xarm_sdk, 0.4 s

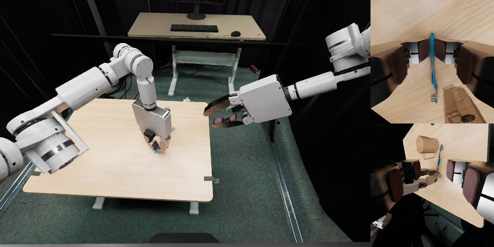R 570 -115 203, 22 76 -61, -18 -58 -79, 61. L 545 124 6, 0 0 -100, 54 84 0, 21. Base. Camera 63 -2 732, 67 -1 -74, -1 -100 1
right.set_servo_cartesian([570.0, -114.8, 202.8, -127.7, 0.3, -16.7])
right.set_gripper_position(515)
left.set_servo_cartesian([545.4, 123.8, 5.5, 179.7, 0.1, 147.6])
left.set_gripper_position(173)
base.move(0.0, 0.0, 0.0)

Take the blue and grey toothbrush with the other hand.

right.set_servo_cartesian([570.1, -114.8, 203.0, -127.7, 0.3, -16.8])
right.set_gripper_position(514)
left.set_servo_cartesian([545.6, 122.6, 4.1, 179.8, 0.2, 147.5])
left.set_gripper_position(119)
